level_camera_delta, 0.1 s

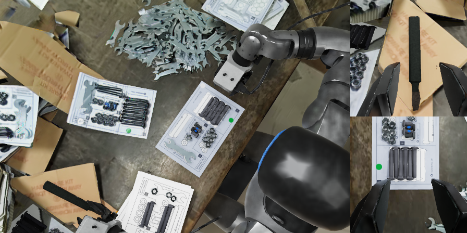R 127 841 237, -29 86 -43, -83 0 56, 44. L -225 878 -74, -75 47 47, 50 -7 87, 43. Camera 968, 0 98 19, 100 0 0

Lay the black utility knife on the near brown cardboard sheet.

R500500500500500500501 L500502498500500499501
